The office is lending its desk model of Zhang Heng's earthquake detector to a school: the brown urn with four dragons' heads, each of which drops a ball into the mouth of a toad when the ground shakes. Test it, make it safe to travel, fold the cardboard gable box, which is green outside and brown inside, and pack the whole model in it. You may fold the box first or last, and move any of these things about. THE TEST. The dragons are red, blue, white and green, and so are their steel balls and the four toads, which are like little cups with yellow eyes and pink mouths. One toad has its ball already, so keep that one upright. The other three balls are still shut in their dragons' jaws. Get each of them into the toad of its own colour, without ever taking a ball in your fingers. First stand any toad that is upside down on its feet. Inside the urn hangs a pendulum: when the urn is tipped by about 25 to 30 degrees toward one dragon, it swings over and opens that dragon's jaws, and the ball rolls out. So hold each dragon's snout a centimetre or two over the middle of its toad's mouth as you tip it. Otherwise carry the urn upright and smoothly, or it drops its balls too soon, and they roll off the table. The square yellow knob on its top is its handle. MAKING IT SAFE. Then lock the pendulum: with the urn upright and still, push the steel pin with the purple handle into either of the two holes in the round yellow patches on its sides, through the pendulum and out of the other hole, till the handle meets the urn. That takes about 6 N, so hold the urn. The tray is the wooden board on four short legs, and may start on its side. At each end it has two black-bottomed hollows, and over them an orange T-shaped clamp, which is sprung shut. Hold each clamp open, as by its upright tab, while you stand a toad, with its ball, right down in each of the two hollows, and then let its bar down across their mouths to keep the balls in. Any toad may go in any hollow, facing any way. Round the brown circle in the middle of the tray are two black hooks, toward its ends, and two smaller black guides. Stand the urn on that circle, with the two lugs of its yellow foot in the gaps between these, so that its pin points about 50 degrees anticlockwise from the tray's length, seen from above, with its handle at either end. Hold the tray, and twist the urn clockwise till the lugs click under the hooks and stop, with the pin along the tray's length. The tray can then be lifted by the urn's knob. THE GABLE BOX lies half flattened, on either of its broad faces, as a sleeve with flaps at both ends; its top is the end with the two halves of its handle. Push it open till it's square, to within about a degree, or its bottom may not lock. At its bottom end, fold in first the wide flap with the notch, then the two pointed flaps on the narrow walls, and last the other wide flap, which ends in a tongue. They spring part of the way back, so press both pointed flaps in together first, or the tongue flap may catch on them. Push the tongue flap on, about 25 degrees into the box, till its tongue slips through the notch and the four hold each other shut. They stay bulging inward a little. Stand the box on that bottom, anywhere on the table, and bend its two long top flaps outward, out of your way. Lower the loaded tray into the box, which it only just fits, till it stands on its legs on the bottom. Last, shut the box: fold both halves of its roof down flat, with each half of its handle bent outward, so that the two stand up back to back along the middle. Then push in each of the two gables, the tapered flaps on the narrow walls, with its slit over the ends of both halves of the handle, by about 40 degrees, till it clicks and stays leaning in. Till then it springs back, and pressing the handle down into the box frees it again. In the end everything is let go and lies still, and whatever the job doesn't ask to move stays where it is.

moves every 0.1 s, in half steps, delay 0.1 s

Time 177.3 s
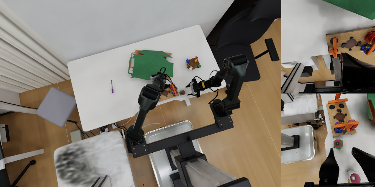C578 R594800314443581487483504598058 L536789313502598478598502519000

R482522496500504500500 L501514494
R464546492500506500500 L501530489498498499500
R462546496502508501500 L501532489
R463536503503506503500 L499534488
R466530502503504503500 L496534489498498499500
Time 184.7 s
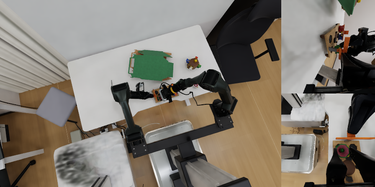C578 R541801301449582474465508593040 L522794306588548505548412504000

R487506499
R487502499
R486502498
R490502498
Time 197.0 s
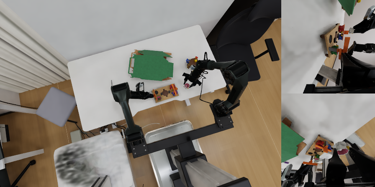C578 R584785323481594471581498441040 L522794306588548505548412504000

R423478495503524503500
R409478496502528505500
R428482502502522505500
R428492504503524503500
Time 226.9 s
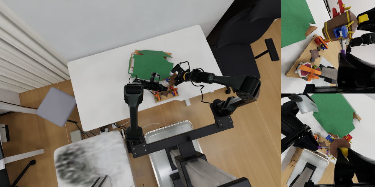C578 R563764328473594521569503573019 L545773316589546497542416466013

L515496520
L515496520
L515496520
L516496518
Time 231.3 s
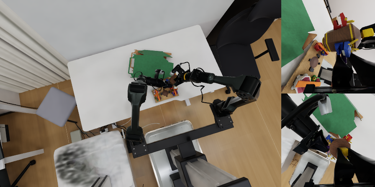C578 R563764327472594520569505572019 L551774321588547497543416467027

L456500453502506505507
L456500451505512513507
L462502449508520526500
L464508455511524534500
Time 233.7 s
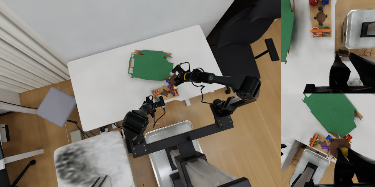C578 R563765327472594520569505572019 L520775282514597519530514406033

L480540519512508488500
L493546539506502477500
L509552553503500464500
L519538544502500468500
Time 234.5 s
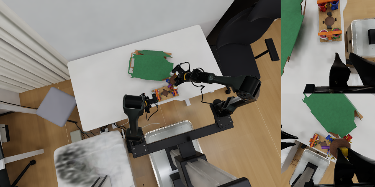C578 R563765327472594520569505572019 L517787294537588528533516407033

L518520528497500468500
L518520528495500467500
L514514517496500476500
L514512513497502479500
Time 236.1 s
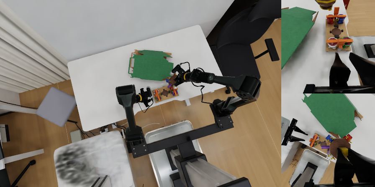C578 R563765327473594520569505572019 L520794305565571527536503407033

hold
hold
hold
hold
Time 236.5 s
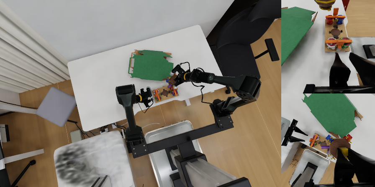C578 R563765327473594520569505572019 L521794304566571526536501407033

hold
R484512477502486496490 L517522510
R467522456502472496490 L534546518
R454530437502460496490 L537548519502500501500
R450536433502456496490 L532538517
R461528451503468499490 L521520512
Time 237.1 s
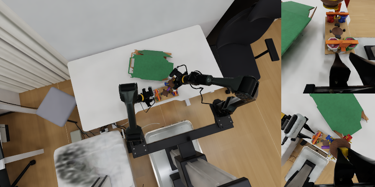C578 R560767321472595517559503581019 L525800306566571526536500407033

R466526458502474501490 L510508507
R469526462501476503490 L505502503
R470526464502476501490 L504502502
R473524468502480501490 L504502502
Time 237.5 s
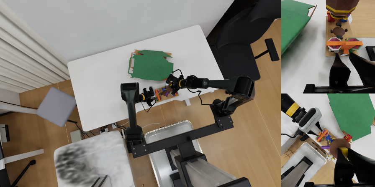C578 R556770315470595513546502589019 L526802307566571526537501407033

R480524476499488502490 L504502500502502501467
R485526484499492502490 L504502500502500501467
R489526491 L504500500502500501482
R491526491 L502500501500500500487
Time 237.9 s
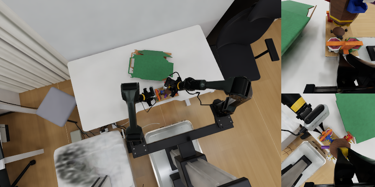C578 R554773312469595511541502591019 L526802307566571527536502407014

R492526490 L500500500500500500487
R492524490 L500500500499500502487
R493522490
R494516493
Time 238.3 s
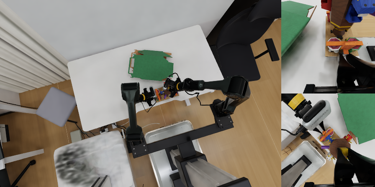C578 R554776312469595511540502591019 L527802308566571527536502407014

R494510493
R494508493
R494508493
R494508493
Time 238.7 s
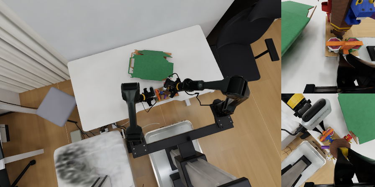C578 R554777311469595511540502592019 L527802308566571527536502407014

R495506496
R497504497
hold
hold
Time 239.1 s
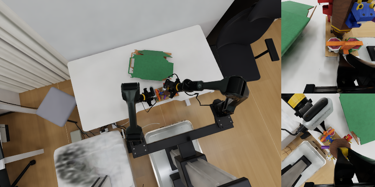C578 R553778311469594511540503592019 L527802308566571527536502407014

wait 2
R499502502
R499506502
R499508502
R497508503
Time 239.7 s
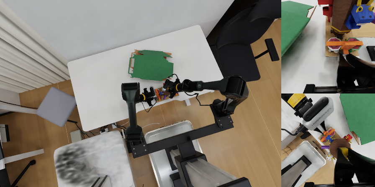C578 R553779311469594511539503592019 L527802308565571527536502407014

R498506504
hold
R498502504
R498506504
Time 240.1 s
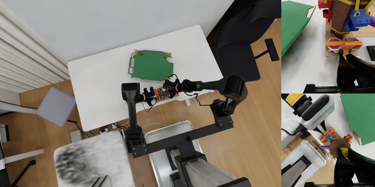C578 R553780311469595510539503592019 L527802308565571527536502407014

R499508502
R499510502
R501510503
R501514503
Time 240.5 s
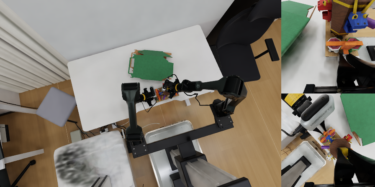C578 R552780311468594511539503592019 L527802308565571527536502407014

R504512502
R504512500
R506512501
R506512501
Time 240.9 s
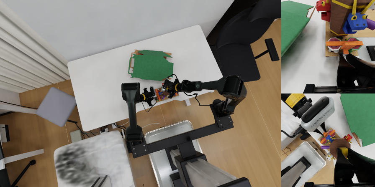C578 R552781311467594511539503592019 L527802308565571527536502407014

R507512499
R507512499
R500500500500500500490
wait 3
R503502499
R505502498
R507502499
R510504498
R511504496
R512504497
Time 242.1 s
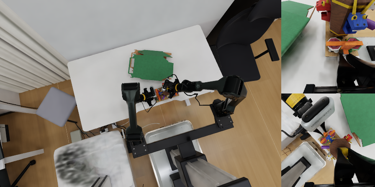C578 R552781311467594511539502592019 L527802308565571527536502407014

R512504497
R510504498
R510504498
R510504498
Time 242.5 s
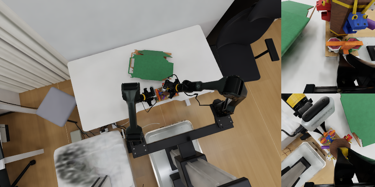C578 R552781311466593512539503592019 L527802308565571527536502407014

R510504498
R510504498
R510504498
R508504497
R508504497
R507504499
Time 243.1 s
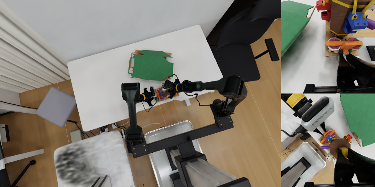C578 R552781311466593512539503592019 L527802308565571527536502407014

R507502499
R507502499
R507502499
R505502498
R505502498
R505502498
hold
R504502500
R505502498
R507502499
R507502499
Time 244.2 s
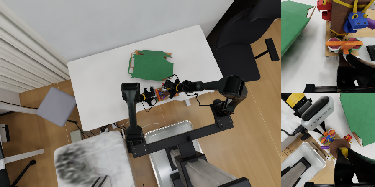C578 R552781311466593512539503592019 L527802308565571527536502407014

R507502499
R507502499
R507502499
R504502500
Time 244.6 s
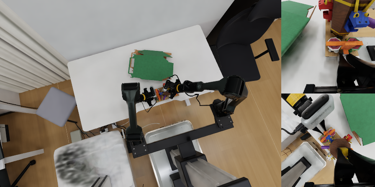C578 R553781310466593511539503592019 L527802308565571527536502407014

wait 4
R502502501
R503504503
R503504503
R502504505
R502504505
R502504505
R502504505
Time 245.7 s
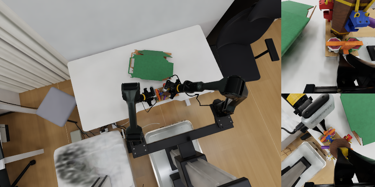C578 R553781310466593511539503592019 L527802308565571527536502407014

R502504505
R502504505
R502504505
R503504503
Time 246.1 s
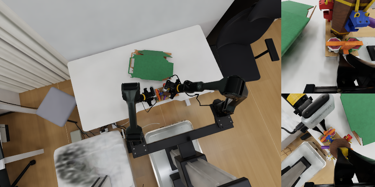C578 R553781310466593511539503592019 L527802308565571527536502407014

R503502503
R503502503
R503504503
R502504505
R501506507
R501504507
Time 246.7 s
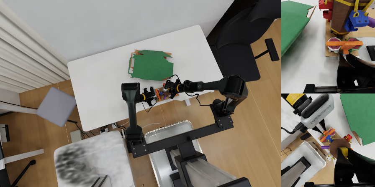C578 R554781311466593511539503592019 L527802308565571527536502407014

R497496503
R495494502
R495494502
R497494503
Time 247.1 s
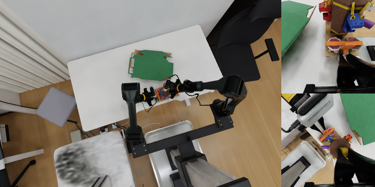C578 R554782311467594511539503592019 L527802308565571527536502407014

R497494503
R497494503
R497496503
R497496503
R497496503
R497496503
R497496501
R497496501
R497500501
R500504500
R500508500
R501512498
R501510498
R503510499
R503510499500512500490
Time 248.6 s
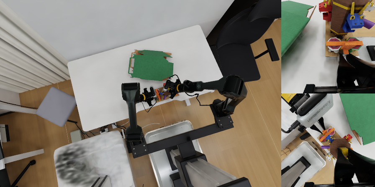C578 R554782311467594511539503592019 L527802308565571527536502407014

R503512499500526500490
R503512497498538499490
R503510499498542499490
R500510500497542501490
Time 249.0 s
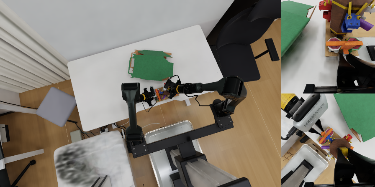C578 R554782311468593516552503585019 L527802308565571527536502407014

R501510498498542499490
R501510498498544499490
R501510498498544499490
R502510496498542499490
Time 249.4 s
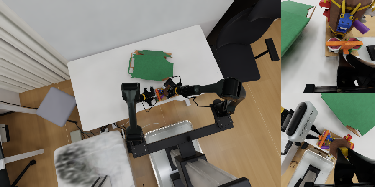C578 R553782311472593523570503572019 L527802308565571527536502407014

R503510499498546499490
R504510500497554503490
R507510499495558502490
R506510501495554502490
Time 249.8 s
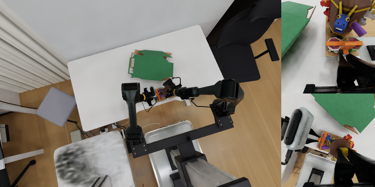C578 R552782310477593528581502559019 L527802308565571526535503406014

R505510498496542500490
R507510494498532499490
R507510494498530499490
R507510494498528499490
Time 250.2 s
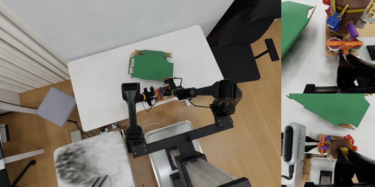C578 R551782311482593531592504540019 L527802308565571526535503406014

R507510494498528499490
R507510494498528499490
R507510494498528499490
R507510494498520499490
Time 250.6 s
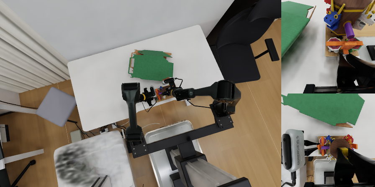C578 R550782311486593533596504529019 L527802308565571526535503406014

R507510494498514499490
R507510494498512499490
R507510494498512499490
R506510496498512499490
R506510496498512499490
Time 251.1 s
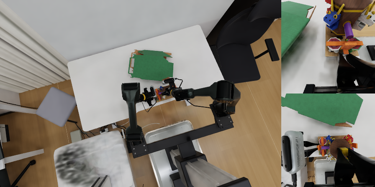C578 R550782311487593533596503527019 L527802308565571526535503406014

R506510496498512499490
R506508496497512501490
R506508496497510501490
R505508498497510501490
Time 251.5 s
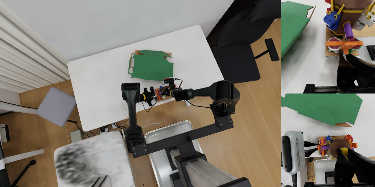C578 R550782311488593534596503526019 L527802308565571526535503406014

R505508498497510501490
R503504497497504501490 L498500499
R503502499500500500490
hold
R503504499
R503504499 L498500499500500500521
R503504499 L498500499500500500521
L498500499500500500516
L502500496
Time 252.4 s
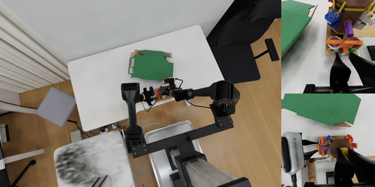C578 R550782311489593534597503523019 L526802308565571527537502407033

R499504497498494499490 L504498495
R499504497499492497490 L503498497
R499504497499492497490 L503498497
R499502497499492497490
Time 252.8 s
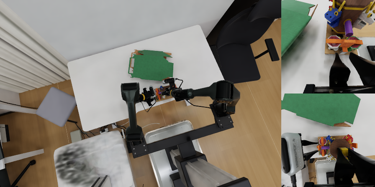C578 R550782311489593534597503522019 L526802308565571527537502407034

R499502497499492497490
R499502497499492497490 L489484495
R499502497501492498490 L476470491
R499502497500494500490 L469464490
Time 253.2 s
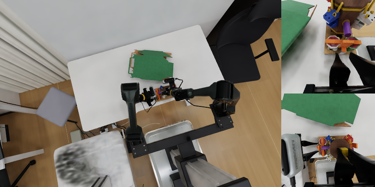C578 R550782311489593534597503523019 L526801307565571527536502407034

R500502496 L476474495
R500502496 L478480496
R500502496 L480482495
R500502496 L480482495
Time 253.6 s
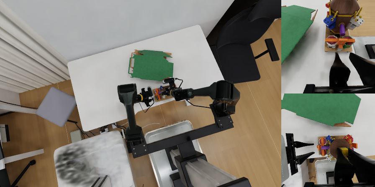C578 R550782311489593534597503523019 L522797306565571527535503406034

R500502496 L482482496
R500502496 L484484497
R500502496 L484484497
R500502496 L484486497
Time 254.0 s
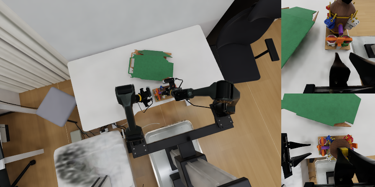C578 R550782311489593534597503523019 L519794305565571527535503406034

R500502496 L486486498
R500502496 L489492499
R500502496 L493494501
R500502496 L495498502
